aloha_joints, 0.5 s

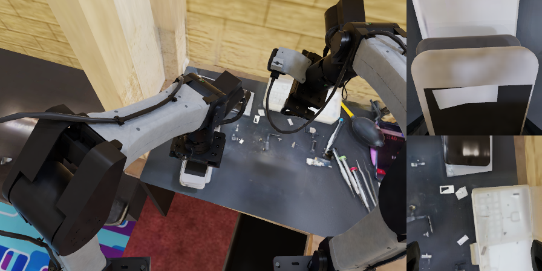R joints -2 99 77 -53 -17 -68, 370 -192 113, 24 28 -93, 92 -38 12, 93. L joints -41 107 73 -58 0 -26, 244 23 45, -4 4 -100, -26 -97 -3, 60. Camera 0 15 703, 42 -1 -91, -2 -100 0
[-0.710, 1.872, 1.265, -1.020, -0.006, -0.446, 0.61, -0.027, 1.735, 1.335, -0.929, -0.291, -1.191, 0.95]

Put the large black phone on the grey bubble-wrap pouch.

[-0.657, 1.968, 1.360, -0.977, 0.002, -0.403, 0.20, -0.031, 1.721, 1.329, -0.950, -0.313, -1.209, 0.96]
